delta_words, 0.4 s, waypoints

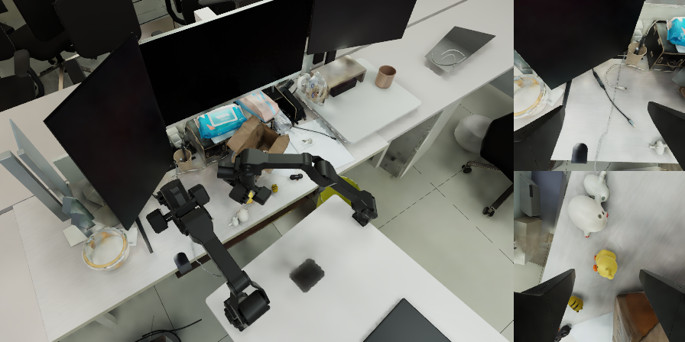R -39 1118 680, -5 99 12, -82 -11 55, 66. L -262 930 527, -45 66 60, 80 -2 61, 85. Camera 1230, 0 82 57, 100 0 0

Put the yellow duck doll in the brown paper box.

R right 6 down 14 away 20 tipaway 6 ccw 11 tipright 3 open 1 L right 0
